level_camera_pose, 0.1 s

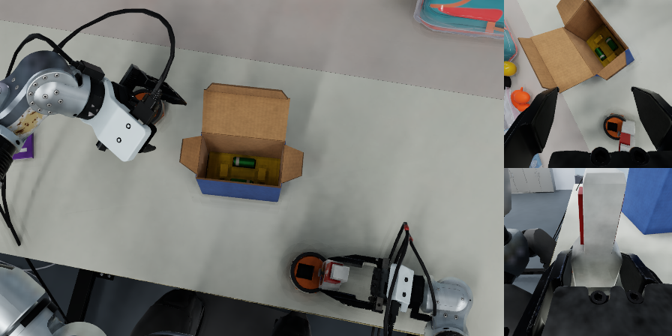R 120 859 52, -96 17 21, 21 2 98, 42. L -116 704 238, 64 77 -2, -59 47 -66, 70. Camera 899, 0 97 25, 100 0 0
R530715263404517521521502598042 L471676309564577498441547434070

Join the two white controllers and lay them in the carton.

R530716262403518519520505598028 L468677310574567503458550424069
